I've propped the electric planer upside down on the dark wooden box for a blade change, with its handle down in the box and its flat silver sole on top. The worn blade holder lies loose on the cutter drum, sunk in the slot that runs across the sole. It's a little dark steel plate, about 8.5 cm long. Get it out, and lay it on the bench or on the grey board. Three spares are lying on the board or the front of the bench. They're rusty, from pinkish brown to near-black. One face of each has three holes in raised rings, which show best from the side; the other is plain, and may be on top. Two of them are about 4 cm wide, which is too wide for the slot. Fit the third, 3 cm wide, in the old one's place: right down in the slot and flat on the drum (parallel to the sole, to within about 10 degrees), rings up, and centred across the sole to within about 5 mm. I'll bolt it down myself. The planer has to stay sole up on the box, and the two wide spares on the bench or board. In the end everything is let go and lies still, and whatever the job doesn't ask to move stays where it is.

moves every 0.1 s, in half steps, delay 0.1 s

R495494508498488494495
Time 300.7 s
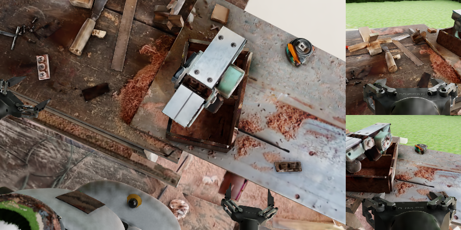C577 R549808273514557581599499483102e483770142 L400807343556555561575498434102e333762209

R487486517494476489495
R484480527491464482500
R483474534490456478500e636462487
R482470538489452476500e652452498
R477474536489448474500
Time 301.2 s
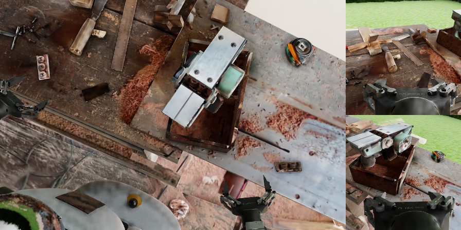C577 R544804279499561579598486513098e504765140 L400807343556555561575498434102e333762209

R479472537489450474500
R482470538489452476500
R481470541489450476500
R480474539489450474500e639418567
R480476539489450474500e630402576
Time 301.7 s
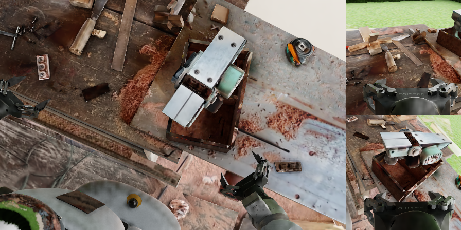C577 R537797288478571567577470556098e540751150 L400807343556555561575498434102e333762209

R479480537489450476500
R481482537489450476500
R481484537487450475500
R484486538489450474500
R486488537489452474500
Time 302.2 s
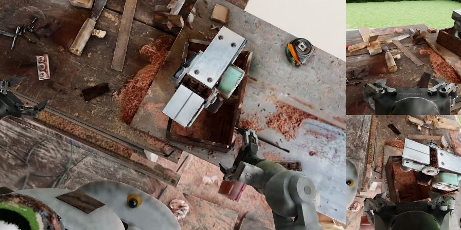C577 R529791299467583545531465588098e568716179 L400807343556555561575498434102e333762209

R485492535487452475500
R482492538489450474500
R482494538489452474500
R480494539489452474500
R481494541489450476500
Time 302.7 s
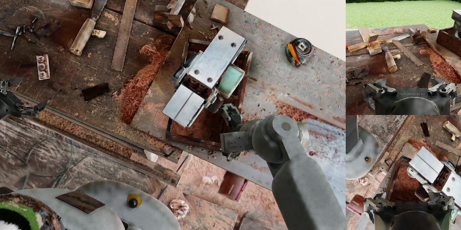C577 R524789307472594521481473595098e570688212 L400807343556555561575498434102e333762209

R481496541489450476500
R481498543489452476500
R478496544489452476500
R477498549489452476500
R474498552489450476500
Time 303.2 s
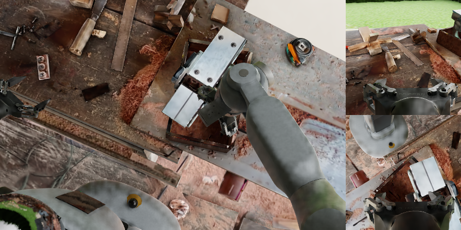C577 R519788316486599503441489580098e561677239 L400807343556555561575498434102e333762209

R472506574491456480500
R468512594493460481500
R475518590497478491500
R481518577
R496510542
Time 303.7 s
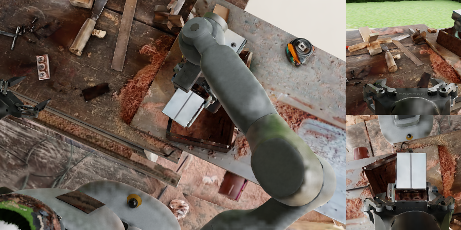C577 R513791334501600494418504557098e546677264 L400807343556555561575498434102e333762209

R497502514e502514510
R499498503e506510500
hold
hold
hold
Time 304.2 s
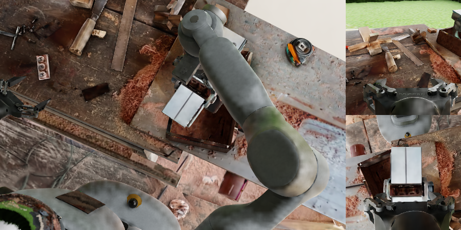C577 R512792338501600494418504557098e545681268 L400807343556555561575498434102e333762209

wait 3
R499510496
R498520490
R498526490
R502528493
R501524496
R501518496e511522502
